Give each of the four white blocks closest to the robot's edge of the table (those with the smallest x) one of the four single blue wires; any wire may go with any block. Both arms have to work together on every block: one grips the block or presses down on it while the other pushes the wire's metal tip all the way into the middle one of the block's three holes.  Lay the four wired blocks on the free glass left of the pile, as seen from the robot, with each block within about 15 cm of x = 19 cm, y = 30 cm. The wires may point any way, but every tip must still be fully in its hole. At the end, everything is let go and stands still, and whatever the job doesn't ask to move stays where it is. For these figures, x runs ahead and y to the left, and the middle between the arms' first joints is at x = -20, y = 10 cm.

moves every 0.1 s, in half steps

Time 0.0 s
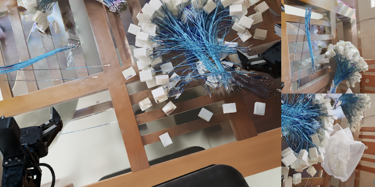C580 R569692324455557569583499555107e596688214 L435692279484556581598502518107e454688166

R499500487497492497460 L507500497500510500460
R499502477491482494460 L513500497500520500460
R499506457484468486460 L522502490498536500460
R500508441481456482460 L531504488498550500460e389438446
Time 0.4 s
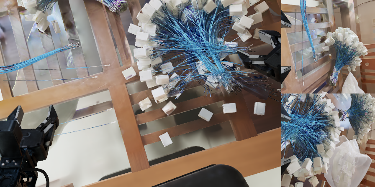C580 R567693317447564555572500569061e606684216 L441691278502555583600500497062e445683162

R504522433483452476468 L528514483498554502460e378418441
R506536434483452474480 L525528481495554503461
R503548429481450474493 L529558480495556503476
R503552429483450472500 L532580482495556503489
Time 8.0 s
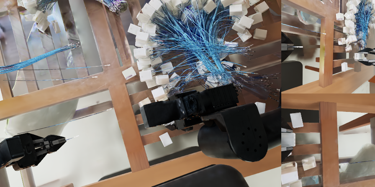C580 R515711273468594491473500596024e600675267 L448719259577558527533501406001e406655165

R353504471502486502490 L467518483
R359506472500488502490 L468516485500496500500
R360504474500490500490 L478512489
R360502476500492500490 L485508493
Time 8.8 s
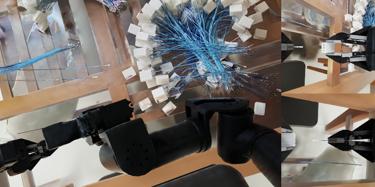C580 R465719264468594487465500594024e553681262 L444723257576558528535500406001e407655164

R473548492 L515494507
R491528506 L513496505
R497516503 L511496504
R500510500 L509496504
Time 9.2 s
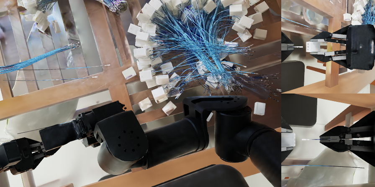C580 R463725264468594488465500594024e552680262 L446723257576558528535500406001e407656164

R502504500 L507496504
R502504500 L505494503
R502504500 L503494503
R502504500 L502496502
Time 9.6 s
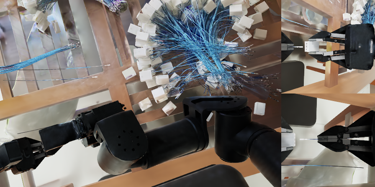C580 R463725264468594488465500594024e552680262 L447722258577558528535500406001e407656164

R504504501 L502496502
R504504501
R504504501
R504504501
R504504501
R504504501 L502498500
R504504501 L505498503
R504504501 L505498503
R504504501 L506500501
R504504501 L506502501
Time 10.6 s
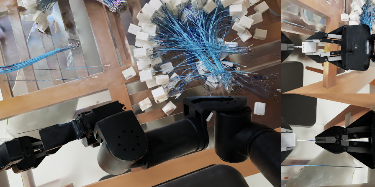C580 R462725264468594488465500594024e552680262 L448722258577557529535500406001e407656164

R504504501 L506502499
R504504501 L506502501
R504504501 L506502501
R504504501 L508502502
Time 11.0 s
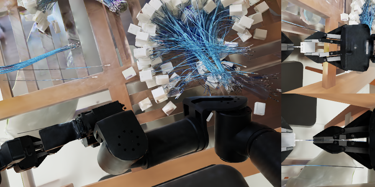C580 R463725264468594488465500594024e552680262 L448722259577558529535500406001e407656164

R504504501 L508502502
R504504501 L512500501
R504504501 L500500500
R502504500 L500500500
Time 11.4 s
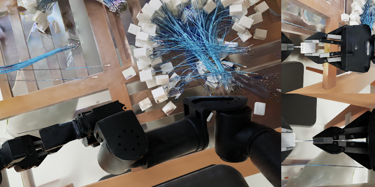C580 R463725264468594488465500594024e552680262 L448722259576558529535501406001e407656164

R502504498
R502504498
R502504498
R502504500 L500502498
R502504500 L497502497
R502504498 L499502494
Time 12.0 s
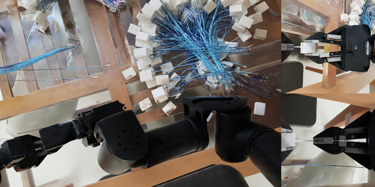C580 R463725264468594488465500594024e552680262 L448722259577557528535500406001e407657164

R502504498 L500504492
R502504498 L501502494
R502504498 L500500500
R502504500 L502500502
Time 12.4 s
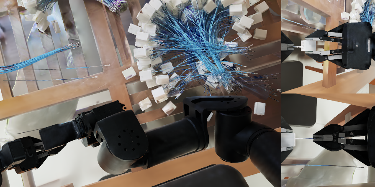C580 R463725264468594488465500594024e552680262 L449723258577557528535500406001e408656164

R502504500
R502504498 L503500503
R502504498 L505500503
R502504498 L507498504
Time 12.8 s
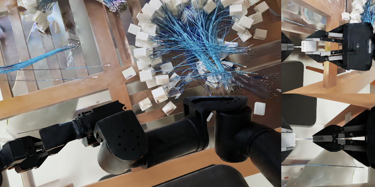C580 R463725264468594488465500594024e552680262 L449723258576558528535500406001e408657164

R502504498 L510498502
R502504498 L500500500
R502504498
R502504498
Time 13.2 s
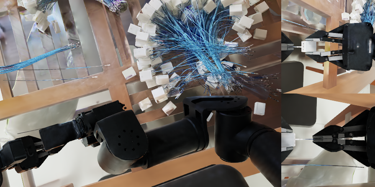C580 R463725264468594488465500594024e552680262 L449723258576558529535500406001e408657164

R502504498
R502504498
R502504498 L500500500
R502504498 L496500499
R502504498 L496498499
R502504498 L498496502
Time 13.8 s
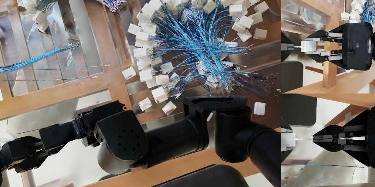C580 R463725264468594488465500594024e552680262 L449723258577557529535500406001e408657164

R502504498 L500496502
R502504498
R502504498 L502498502
R502504498
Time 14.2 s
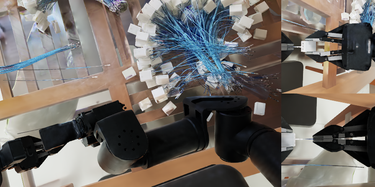C580 R463725264468594488465500594024e552680262 L449723258577558528535500406001e408657164

R502504498 L503498503
R502504498 L503498503
R502504498 L507498504
R502504498 L500500500
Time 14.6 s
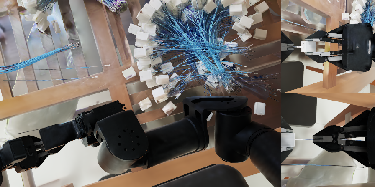C580 R463725264468594488465500594024e552680262 L449723258576558528535500406001e408657164

R502504498
R502504498
R502504498
R502504498
R502504498 L498500500
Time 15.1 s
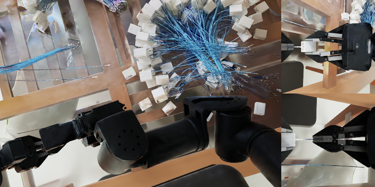C580 R463725264468594488465500594024e552680262 L449723258577558528535500406001e408657164

R502504498 L496500499
R502504498
R502504498 L496498501
R502504498 L498498502
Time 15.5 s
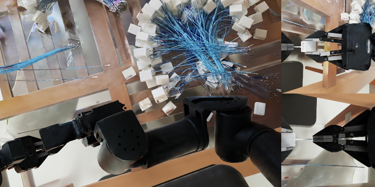C580 R463725264468594488465500594024e552680262 L449722258577557529535500406001e408657164

R502504498 L500498502
R502504498 L500500502
R502504498 L500502502
R502504498 L500502502
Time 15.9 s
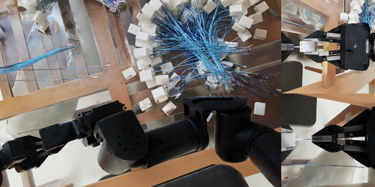C580 R463725264468594488465500594024e552680262 L449722259577557529535500406001e408657164

R502504498 L502502502
R502504498 L503502503
R502504498 L503502503
R502504498 L505502503
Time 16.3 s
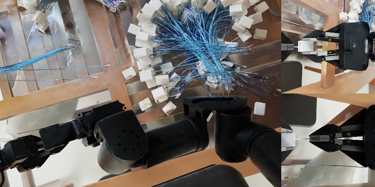C580 R463725264468594488465500594024e552680262 L450722259577557529535500406001e408657164

R502504498 L507502506
R502504498 L509500506
R502504498 L509500506
R502504498 L507502504
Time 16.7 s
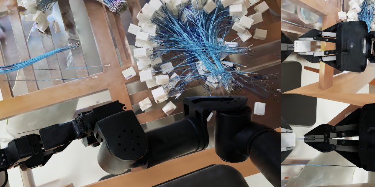C580 R463725264468594488465500594024e552680262 L452722260577557528535500406001e408658165

R502504498 L505502503
R502504498 L502502502
R502504498 L503500503
R502504498
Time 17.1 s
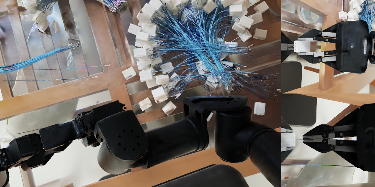C580 R463725264468594488465500594024e552680262 L453722260577558528535500406001e408658165

R502504498
R502504498
R502504498
R502504498
R502504498
R502504498
R502504498
R502504498500498500514
R502504498500498500510
R502502498500500498508
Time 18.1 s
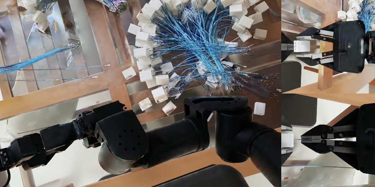C580 R463725264468594488465500594033e552680262 L453722260577557528534500406001e408658165

L496502501
hold
hold
hold
R500490500 L500502500
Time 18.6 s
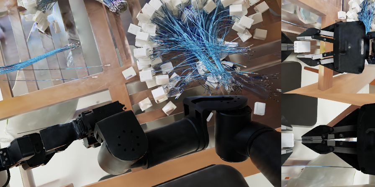C580 R463725264468594488465500594033e552680263 L453722260577557528535500406001e408658165

R500480500 L503502503
R500468502 L505500503498500498500
R500460502 L506500501
R512454502502486502500 L504500501
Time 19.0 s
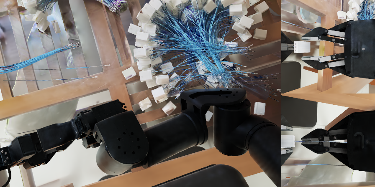C580 R464719263469594487463501593033e551677267 L454722261577557528535500406001e409659165

R526450501502474502500 L504502501500500498500
R547442508502458500500
R560434509502448500500
R567456514504446501500 L502498498500500498514
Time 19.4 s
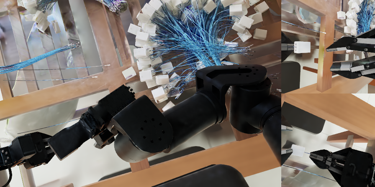C580 R473708262474594477435501576033e561671278 L454722261577556529535500406002e409659165

R567482514504446501500 L502498498500500498512
R569498511502446500500 L500492498500500500509
R567498510502446500500e575458540 L500484500
R567498510502448500500e569448543 L502482502500500500506
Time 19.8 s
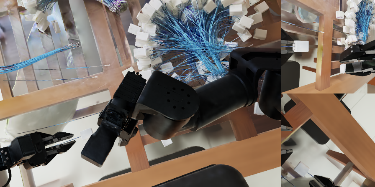C580 R486707262485593468410500543033e576666285 L455721261578556528535500406012e409659165

R566496516504446501500 L501484504500500500506
R567500512502446498500 L512484521
R567502510502448498500 L524480540500502500500
R567504510502448498500e540450525 L537484555502506500500
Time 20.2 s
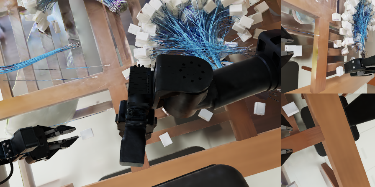C580 R500706262498594465400499504033e586658290 L457718265578557527534499406016e409661169

R567506510500446498500e531448525 L540490564503506503500
R562528515502448498500 L535496556
R559550510502452498500 L529500547502504500500
R550554504500462498500 L518504530
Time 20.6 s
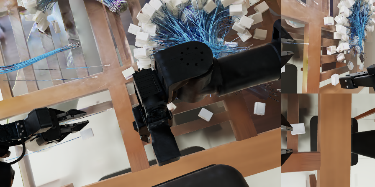C580 R512713263511594468406500467033e590653292 L464718275578558525531500405016e412668177

R540548504500470498500e500484508 L512502521
R522530503500482500500e498480512 L506502511
R513516507502492498500 L505500507
R503506505
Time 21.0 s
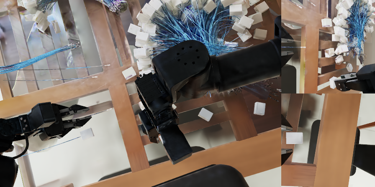C580 R516718264515594469410500456033e590651293 L465718277578557525531500405016e413669180

hold
hold
hold
R505510497 L508510502
R510522492500498500500 L516520503
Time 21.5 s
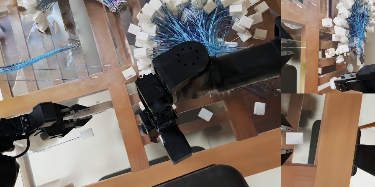C580 R516719264515594470410500456033e590651293 L466720278578558525531500405016e413670180

R513526488 L522522505
R511526486 L521520507
R507520487 L515514505
R506516489e500496502 L511510504
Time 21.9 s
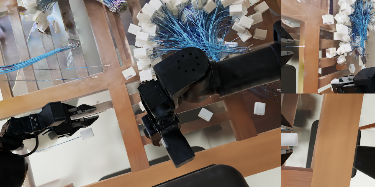C580 R518724262515594470411500455033e590652292 L469724278578558525531500405016e415673181

R503510495e497492505 L507506504
R504506501 L505504503
hold
hold
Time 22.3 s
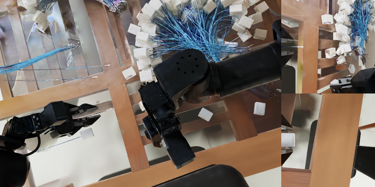C580 R518725261516594470411500455033e590651293 L470724279578557525531500405016e416673182

R500500500500500500467 L500502500500498500484
R500500500500500500467 L500502500500498500484
R500500500500500500477 L500502498498500500491
R500500500500500500477
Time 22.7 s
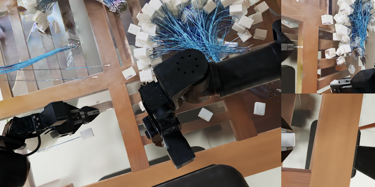C580 R518725261516594470411500455024e590651293 L470724279578557525531500405001e416673182

R500500500500500500477
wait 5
R500492500 L498500500
R500482500 L498496500
R489460504500504500490 L500490500
R477440512500508500490 L500486500
R457438520502524502490 L492478498
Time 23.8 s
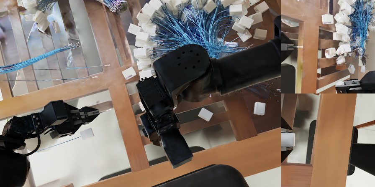C580 R516717262514594468408501461024e590649294 L470723278578558525531498405001e415672182

R443446527502536502490 L484472497
R446468523502546502490 L469470493504498501500
R449486520502554502490e498500502 L457468489
R454498513500556502490e497510495 L454476486502496500500
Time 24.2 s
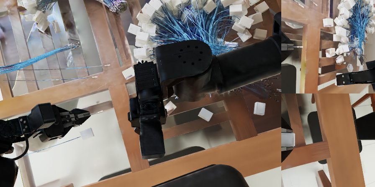C580 R505712267502594466400500496024e589649294 L463719276577558526533499405001e412669179

R458500516500554500490 L458486487
R456500513498554500490 L468498489
R455500511498556502490 L473506492
R453500510498556502490 L478508495502498500500
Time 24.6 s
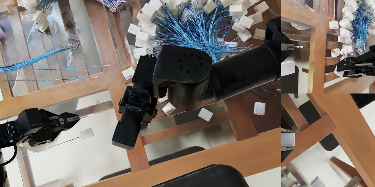C580 R496712272488594469407500537024e586653293 L457719274577558527534499406001e411666176

R453500508498556502490 L478508495
R453500508500554502490 L478508495
R453500508498554502490 L478508495
R453500508498556502490e451548471 L484504497502498498500
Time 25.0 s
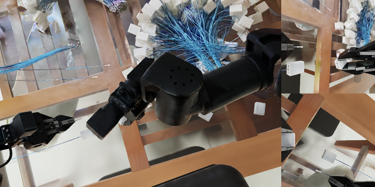C580 R487713276476594477430500571024e579659290 L453722272577558528534499406001e411666175

R453500510498556502490 L490502500
R447514507496550501490 L501500504
R442524512498546502490 L512496509
R449542510498532502490 L518494510
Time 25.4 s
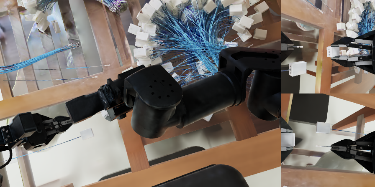C580 R477716280469594487458499591024e568668283 L454723273577558528535499406001e411666175

R456554505498520502490 L518492510
R479546502496510499490 L514492509
R493532496 L512492509
R498516500 L510492508
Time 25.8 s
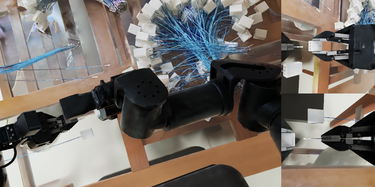C580 R473724281469594488464500593024e564672278 L456723273577558528535499406001e412667175

R498508498 L509494506
L505494505
L503492505
L503492505
L503492505
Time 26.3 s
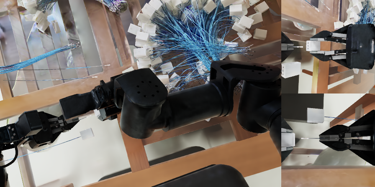C580 R473725281468594488464500593024e564672278 L457723274577558528535499406001e412667175

L501492504
L501494504
L502496502
hold
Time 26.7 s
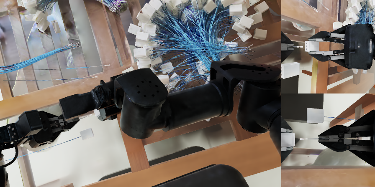C580 R473725281468594488465500594024e564672278 L457722274577557528535500406001e412667176

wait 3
L503500503
L509500506
L509500504
L508502502
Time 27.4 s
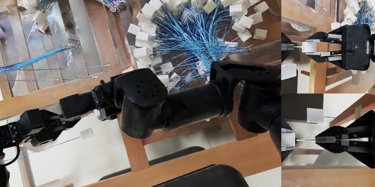C580 R473725281468594488465500594024e564672278 L458722275577557529535500406001e412668176

L506504501
L506502501
L506502501
L506502501
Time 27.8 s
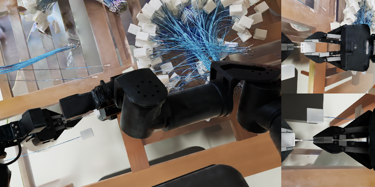C580 R473725281468594488465500594024e564672278 L459722275577557529535500406001e412668176

L506502501
L508502500
L514500501
L500500500
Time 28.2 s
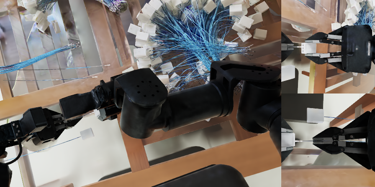C580 R473725281468594488465500594024e564672278 L459722276576558529536500407001e413669177

L500500500500500500500
hold
hold
hold
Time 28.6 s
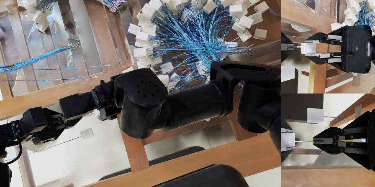C580 R473725281468594488465500594024e564672278 L459722276576558529536500407001e413669177

hold
L498500498
L497500497
L499500496
L500500492
L501500494
L500502498
